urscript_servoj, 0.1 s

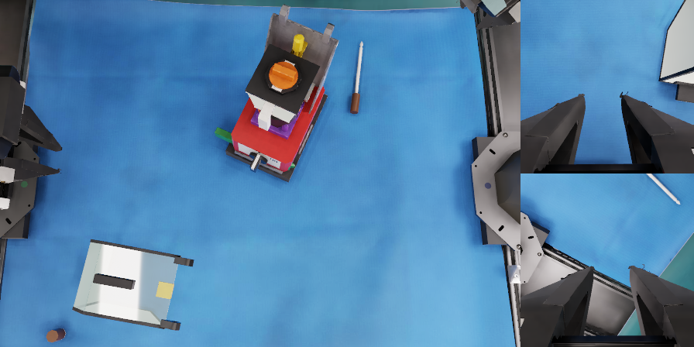R joints -34 -18 2 3 102 -67, 143 -243 333, -1 6 -100, 84 55 3, 24. L joints -7 -51 48 1 61 -6, -8 262 226, 0 -50 -87, -100 -2 1, 24. Camera -153 3 790, 22 -1 -97, 1 -100 1
servoj([-0.5854, -0.3087, 0.0334, 0.0579, 1.7889, -1.1744]) # right
rq_move(164) # right
servoj([-0.1285, -0.8859, 0.8362, 0.0254, 1.0601, -0.1124]) # left
rq_move(165) # left

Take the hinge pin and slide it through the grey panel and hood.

servoj([-0.6266, -0.3399, 0.1305, 0.0736, 1.7389, -1.3972]) # right
rq_move(166) # right
rq_move(160) # left
